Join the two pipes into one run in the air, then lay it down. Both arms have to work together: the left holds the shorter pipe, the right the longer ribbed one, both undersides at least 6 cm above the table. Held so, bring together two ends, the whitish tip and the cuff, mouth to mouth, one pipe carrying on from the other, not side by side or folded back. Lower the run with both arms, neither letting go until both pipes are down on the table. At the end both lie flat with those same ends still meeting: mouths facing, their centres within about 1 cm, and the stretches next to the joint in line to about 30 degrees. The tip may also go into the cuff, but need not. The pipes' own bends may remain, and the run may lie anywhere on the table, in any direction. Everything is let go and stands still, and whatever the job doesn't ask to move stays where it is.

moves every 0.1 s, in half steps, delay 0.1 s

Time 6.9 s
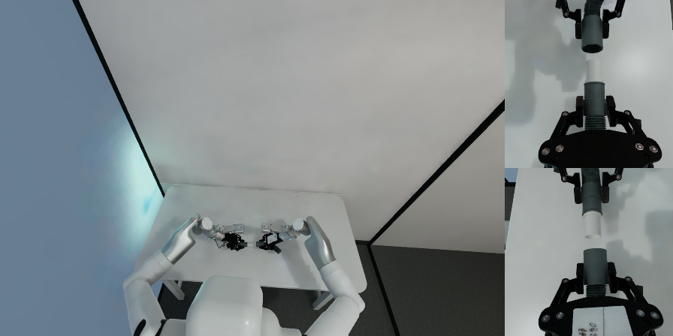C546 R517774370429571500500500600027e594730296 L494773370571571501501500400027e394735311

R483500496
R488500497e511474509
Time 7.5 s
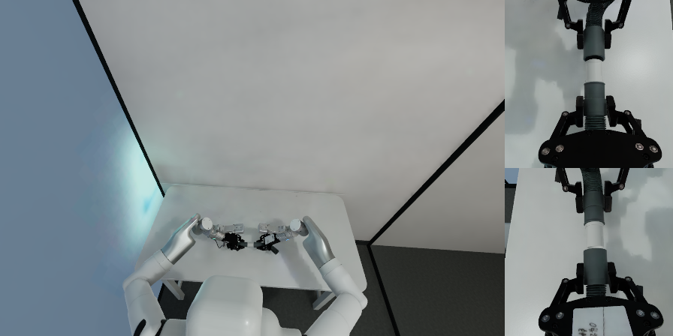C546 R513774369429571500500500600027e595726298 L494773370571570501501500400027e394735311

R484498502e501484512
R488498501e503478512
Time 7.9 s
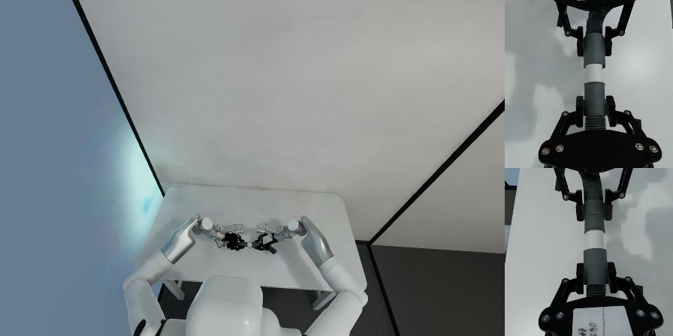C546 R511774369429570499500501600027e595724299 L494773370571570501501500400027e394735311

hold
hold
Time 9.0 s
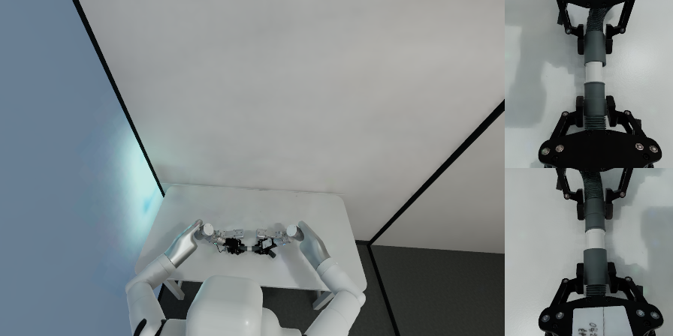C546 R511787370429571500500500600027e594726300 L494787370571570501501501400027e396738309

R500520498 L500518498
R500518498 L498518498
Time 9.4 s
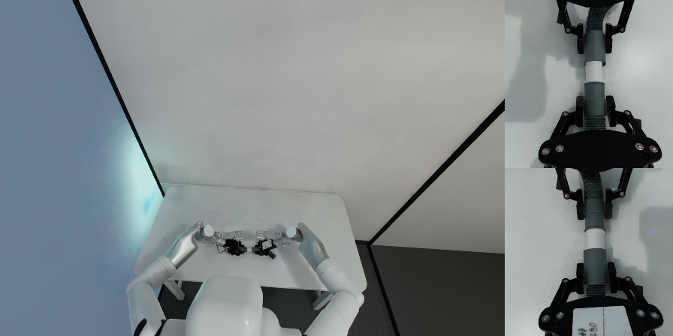C546 R511791370429571500500500600027e593727300 L494791370571570501501501400027e397739309

R500514498e497494506 L500514500
R500512498e499492506 L500512498
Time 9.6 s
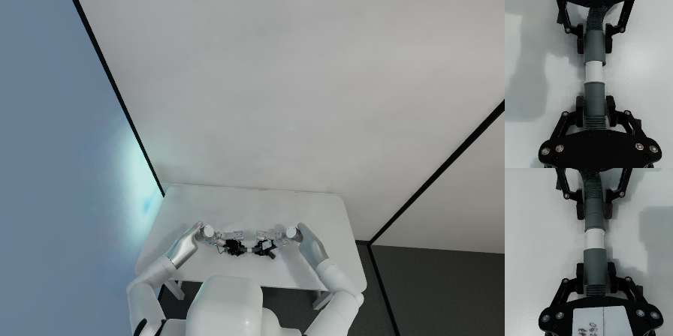C546 R511792370429570500500500600027e593727300 L494792370571570501501501400027e397740309

R502506498 L498506498
R502504500 L498504500
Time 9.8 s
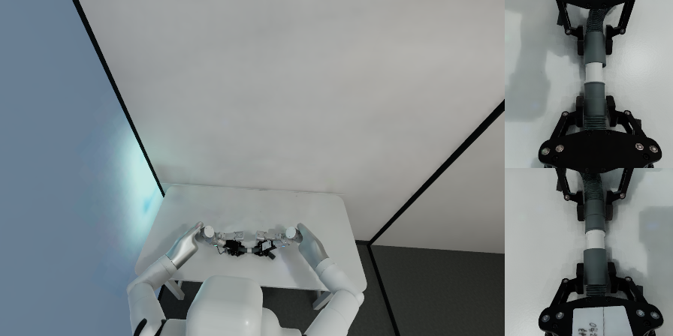C546 R511792369429570500500500600027e593726300 L494792370571570501500500400027e397740309

L498504500
L498504498
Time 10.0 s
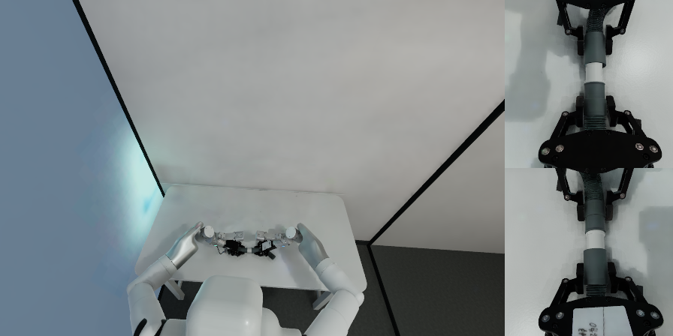C546 R511792369429570500500500600027e593726301 L494792370571570501500501400027e397740309

L498504498
L498504498
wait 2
R500502498500500498516 L498502498498498502515
R500502498500500498516 L498502498498498502515
R500502498500498500513 L498502500500500500513
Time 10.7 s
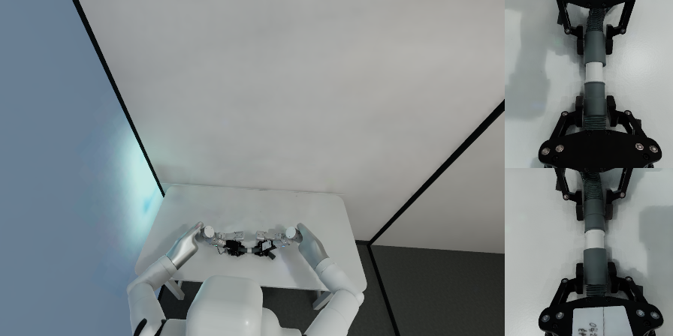C546 R511793369429571500500500600033e593726301 L494793370571571501501500400033e397740308

hold
hold
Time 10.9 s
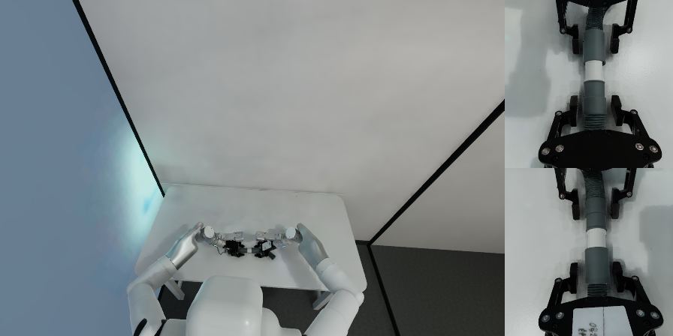C546 R512793369429571499499500600041e593726301 L494793370571571501501500400041e397740308

hold
hold
R508470501500500500529 L492470499500500500528
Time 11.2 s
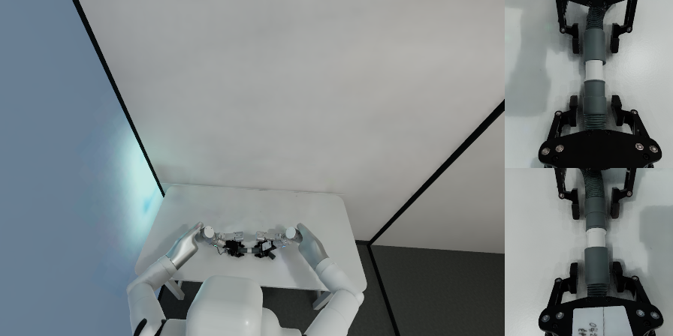C546 R512793369429571499499500600041e593726301 L494793370571571501501500400041e397740308

R520442502500500500529 L482442500500500500528
R547422507502500500519 L456422505502500500518
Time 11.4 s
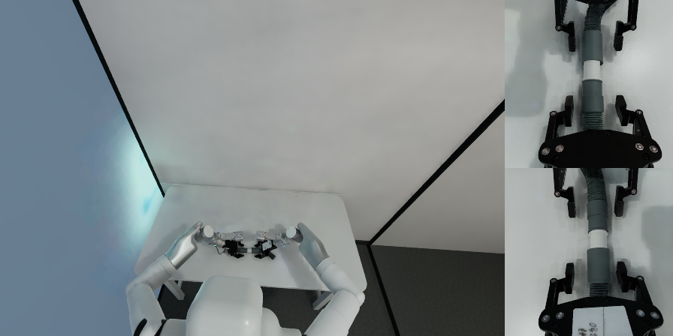C546 R512790369429571498499501600058e594725300 L493790369571571500501499400058e395739308

R567416505 L434416503
R547450505 L454450505
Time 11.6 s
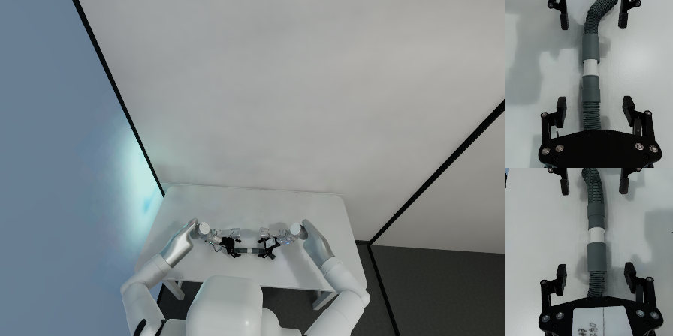C546 R517782369429571498498501600069e597722299 L488782369571571500501499400068e392736308

R517484506 L487484505
hold
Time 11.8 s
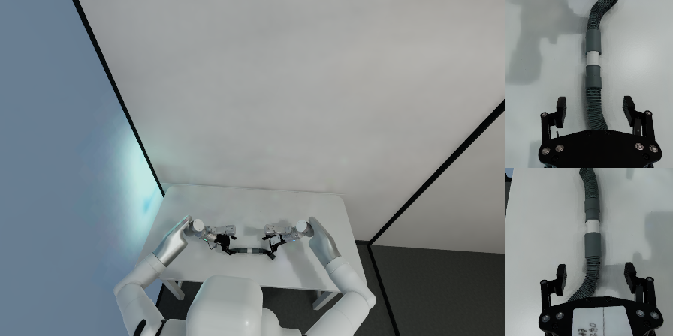C546 R521777370430571499499500600070e599719298 L484777370571571501502500400069e389733307

hold
hold
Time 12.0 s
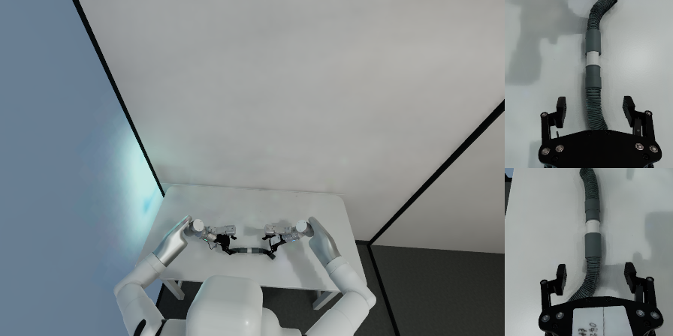C546 R521777370430571499499500600070e599719298 L484777370571571501502500400069e389733307

hold
hold
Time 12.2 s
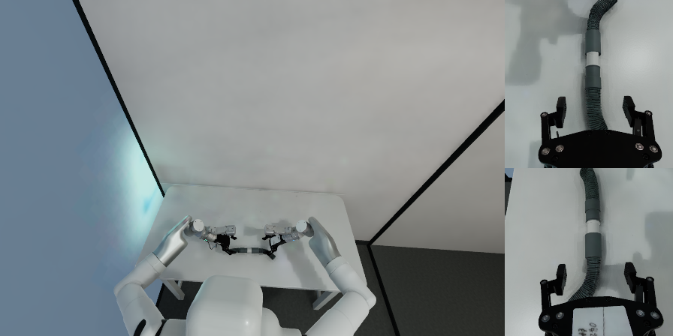C546 R521777370430571499499500600070e599719298 L484777370571571501501500400069e389733307

hold
hold
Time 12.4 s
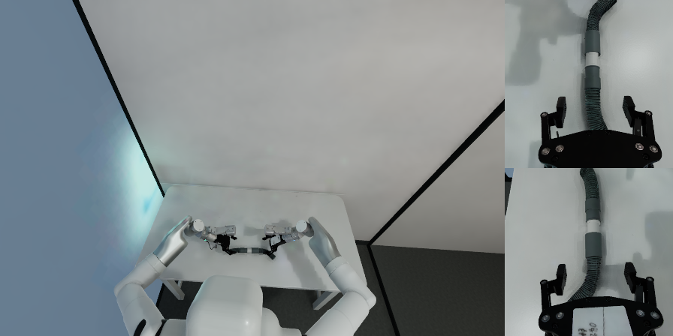C546 R521777369430571499499500600070e599719298 L484777370571571501501500400069e389733307

hold
hold
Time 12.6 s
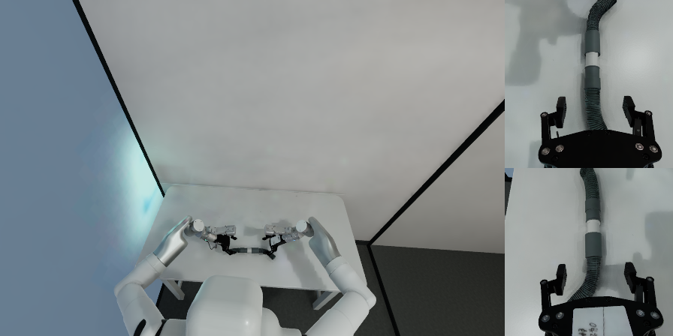C546 R521777369430571499499500600070e599719298 L484777370571571501501500400069e389733307

hold
hold
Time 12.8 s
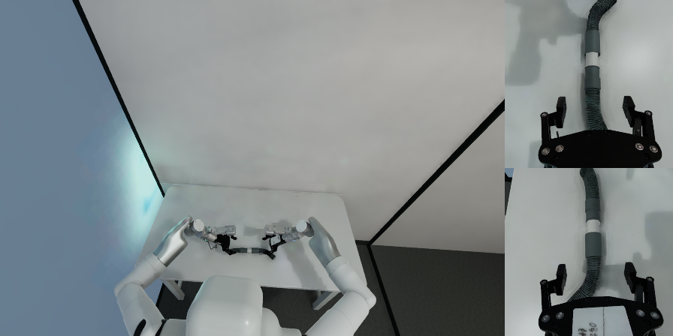C546 R521777370430571499499500600070e599719298 L484777370571571501501500400069e389733307

hold
hold
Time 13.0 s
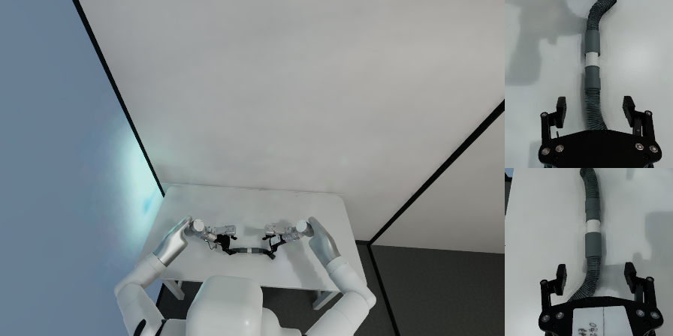C546 R521777370430571499499500600070e599719298 L484777370571571501501500400069e389733307

done
